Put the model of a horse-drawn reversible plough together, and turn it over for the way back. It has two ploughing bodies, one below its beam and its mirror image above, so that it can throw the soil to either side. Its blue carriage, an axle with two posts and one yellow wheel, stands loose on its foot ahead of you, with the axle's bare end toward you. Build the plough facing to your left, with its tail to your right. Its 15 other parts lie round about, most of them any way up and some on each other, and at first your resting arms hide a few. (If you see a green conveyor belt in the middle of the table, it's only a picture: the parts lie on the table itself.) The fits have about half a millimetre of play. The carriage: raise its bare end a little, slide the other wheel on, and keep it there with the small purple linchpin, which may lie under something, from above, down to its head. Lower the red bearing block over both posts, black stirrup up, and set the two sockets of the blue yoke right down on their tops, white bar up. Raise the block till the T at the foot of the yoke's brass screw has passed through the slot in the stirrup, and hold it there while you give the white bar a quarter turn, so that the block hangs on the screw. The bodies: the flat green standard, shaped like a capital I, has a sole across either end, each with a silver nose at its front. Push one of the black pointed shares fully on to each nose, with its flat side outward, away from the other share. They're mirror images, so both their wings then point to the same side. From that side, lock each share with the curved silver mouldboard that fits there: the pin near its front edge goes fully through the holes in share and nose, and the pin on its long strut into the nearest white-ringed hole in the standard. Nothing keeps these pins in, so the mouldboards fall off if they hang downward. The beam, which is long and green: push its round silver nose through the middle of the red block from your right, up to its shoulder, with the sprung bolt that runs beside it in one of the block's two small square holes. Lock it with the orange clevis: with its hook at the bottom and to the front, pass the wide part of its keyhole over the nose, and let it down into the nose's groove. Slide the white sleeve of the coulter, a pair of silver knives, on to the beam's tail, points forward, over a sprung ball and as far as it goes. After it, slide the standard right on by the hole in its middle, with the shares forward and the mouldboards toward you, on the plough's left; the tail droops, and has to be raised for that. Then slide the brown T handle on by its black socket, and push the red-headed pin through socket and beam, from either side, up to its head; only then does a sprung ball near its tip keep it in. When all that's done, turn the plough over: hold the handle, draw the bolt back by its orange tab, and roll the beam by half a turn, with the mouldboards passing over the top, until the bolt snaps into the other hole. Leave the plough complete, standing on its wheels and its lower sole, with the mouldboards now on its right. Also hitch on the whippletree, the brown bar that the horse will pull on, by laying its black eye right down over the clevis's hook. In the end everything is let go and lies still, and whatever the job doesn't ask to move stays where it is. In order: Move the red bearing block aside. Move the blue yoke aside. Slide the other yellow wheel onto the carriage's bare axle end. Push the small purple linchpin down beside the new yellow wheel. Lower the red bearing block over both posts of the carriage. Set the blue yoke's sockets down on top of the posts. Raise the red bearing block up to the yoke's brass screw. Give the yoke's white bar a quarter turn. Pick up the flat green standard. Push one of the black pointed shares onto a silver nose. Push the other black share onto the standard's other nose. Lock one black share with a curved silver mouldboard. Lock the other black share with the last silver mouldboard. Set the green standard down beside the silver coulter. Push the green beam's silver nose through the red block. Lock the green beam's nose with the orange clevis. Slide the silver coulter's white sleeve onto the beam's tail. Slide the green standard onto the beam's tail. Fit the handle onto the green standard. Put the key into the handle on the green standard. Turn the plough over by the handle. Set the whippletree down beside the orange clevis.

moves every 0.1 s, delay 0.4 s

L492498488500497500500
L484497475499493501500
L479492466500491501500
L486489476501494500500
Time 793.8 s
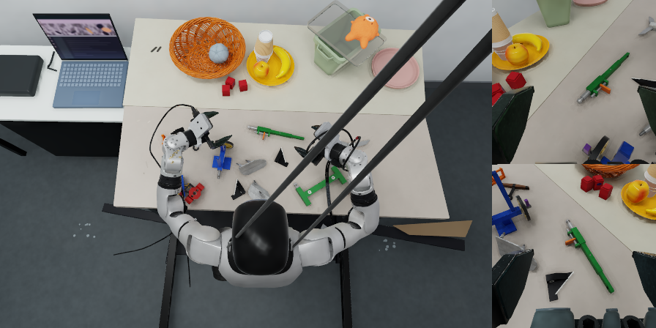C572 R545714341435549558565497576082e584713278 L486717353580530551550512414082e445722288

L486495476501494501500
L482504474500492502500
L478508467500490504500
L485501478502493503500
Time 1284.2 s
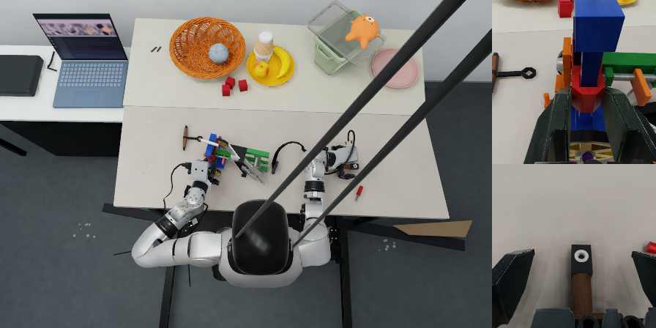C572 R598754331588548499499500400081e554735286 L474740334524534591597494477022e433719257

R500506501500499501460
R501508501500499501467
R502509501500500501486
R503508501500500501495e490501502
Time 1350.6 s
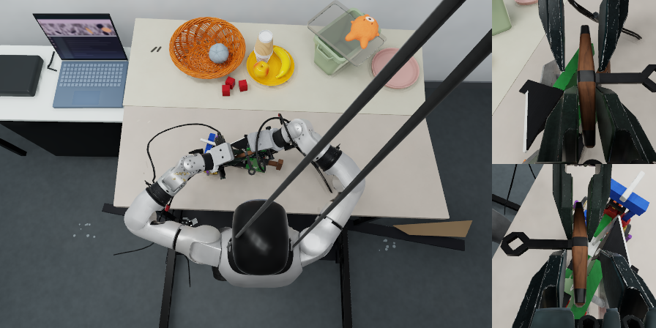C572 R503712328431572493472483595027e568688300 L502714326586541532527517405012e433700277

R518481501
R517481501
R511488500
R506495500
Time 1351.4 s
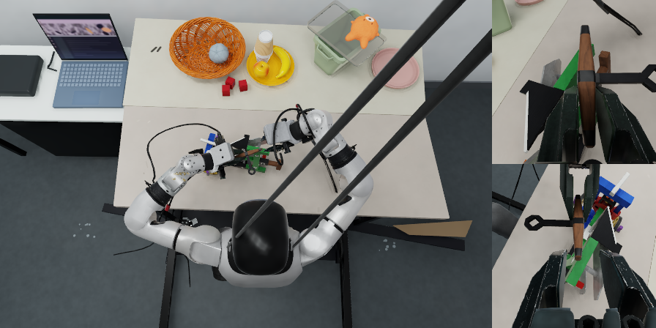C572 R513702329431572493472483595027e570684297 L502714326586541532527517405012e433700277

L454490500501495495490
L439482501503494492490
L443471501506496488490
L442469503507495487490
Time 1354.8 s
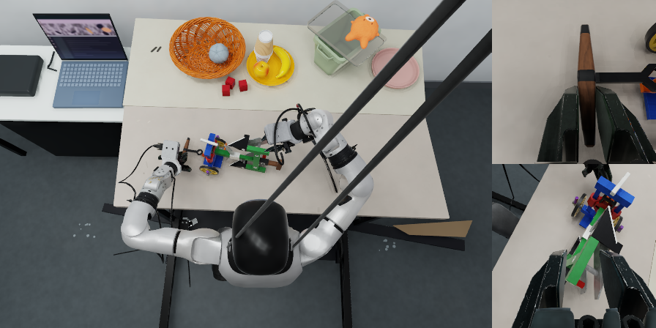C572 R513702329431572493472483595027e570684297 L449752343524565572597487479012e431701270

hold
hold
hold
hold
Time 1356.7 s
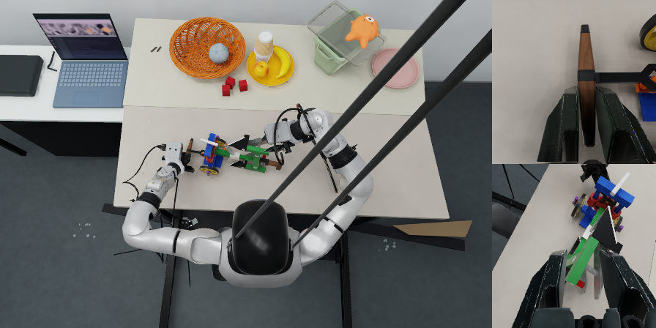C572 R513702329431572493472483595027e570684297 L451754343526565572596485478012e431703270

hold
hold
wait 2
L500502499
L500505499
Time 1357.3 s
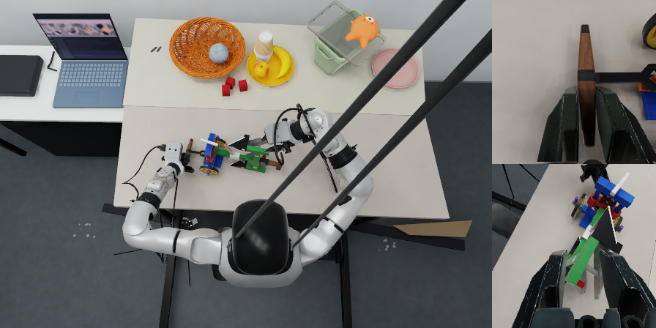C572 R513702329431572493472483595027e570684297 L451755343526565572597486478012e431704270

L501506500500499499490
L500506501
L499506501
L499507500500499499490
L500505500
L500502500
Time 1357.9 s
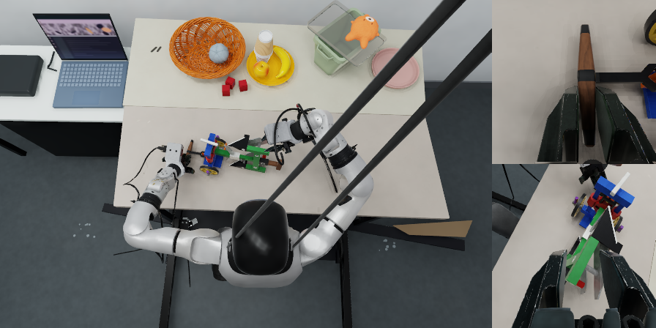C572 R513702329431572493472483595027e570684297 L451757342526565571596485478012e431705270

hold
hold
hold
L499501499500500501516
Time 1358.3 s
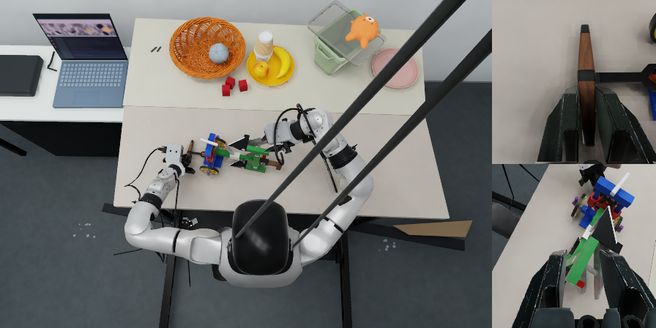C572 R513702329431572493472483595027e570684297 L451758343527564572596483479012e431706271

L499501499500500500516
L499500499500500500513
hold
hold
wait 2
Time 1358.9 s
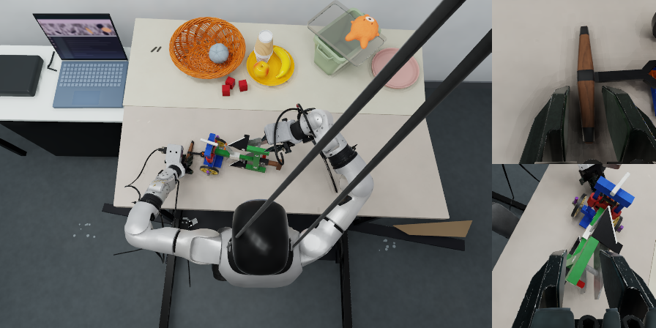C572 R513702329431572493472483595027e570684297 L451759342526565572596484479025e431706270

L499498499
L499496497
L496489489
L496483483
L496478480
L499477481
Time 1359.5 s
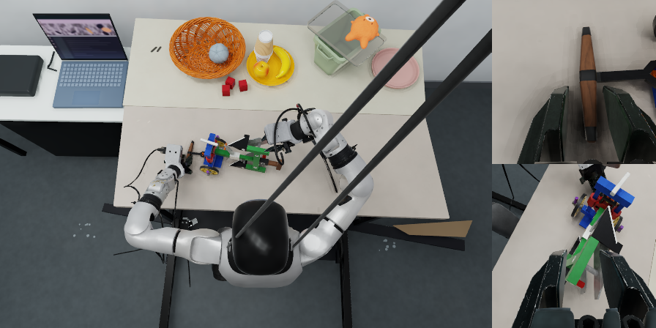C572 R513702329431572493472483595027e570684297 L450759342525565572597484480027e431705270

L501483489
L504491496
L505499500
hold
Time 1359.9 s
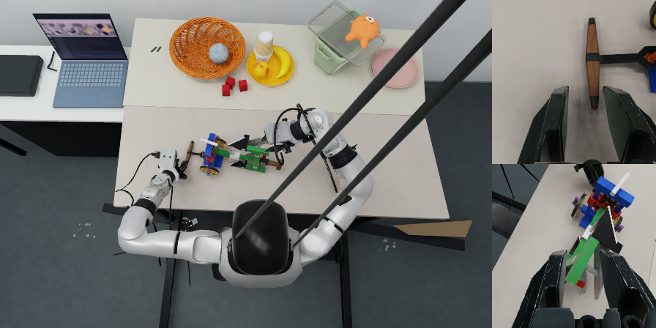C572 R513702329431572493472483595027e570684297 L447755336524566571597486480027e430698266

hold
hold
hold
hold
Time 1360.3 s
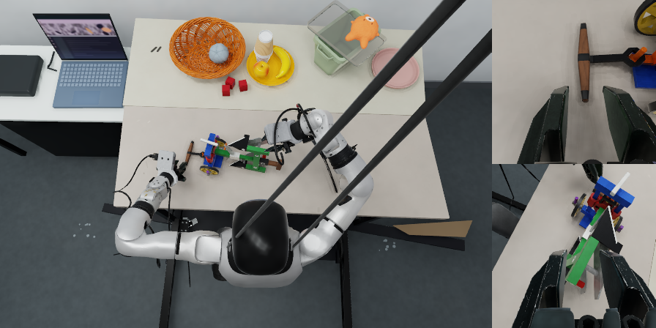C572 R513702329431572493472483595027e570684297 L447750334526564572597485479027e430692264

hold
hold
hold
hold
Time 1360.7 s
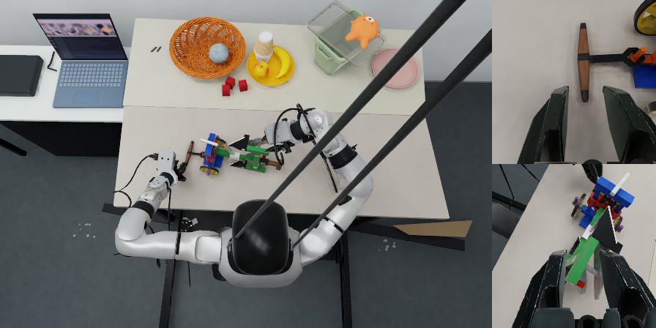C572 R513702329431572493472483595027e570684297 L447750334526564572597484479027e430692264

hold
hold
hold
hold
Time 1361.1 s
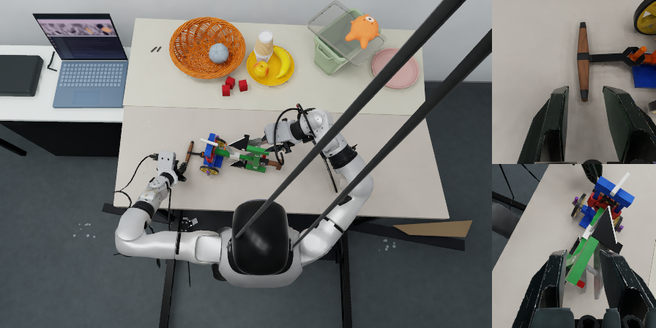C572 R513702329431572493472483595027e570684297 L447750334526564572597484479027e430692264

done
